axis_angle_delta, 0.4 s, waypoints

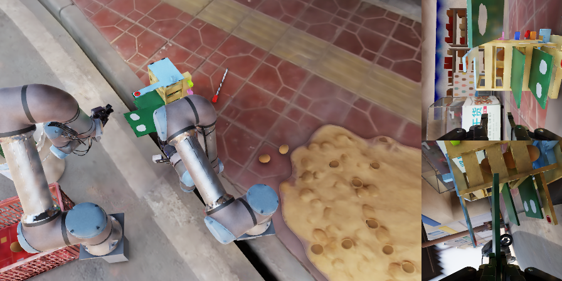R 462 62 365, 90 44 0, -13 25 -96, 7. L 606 289 360, 72 -69 0, 0 0 -100, 26. Camera -335 -2 1546, 51 -13 -85, -14 -99 6

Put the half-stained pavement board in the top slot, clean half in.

right position: 9.7 4.8 -0.3; rotation: -0.90 -0.43 0.00 16.5; gripper: 0.0
left position: 0.0 0.0 0.0; gripper: 2.6
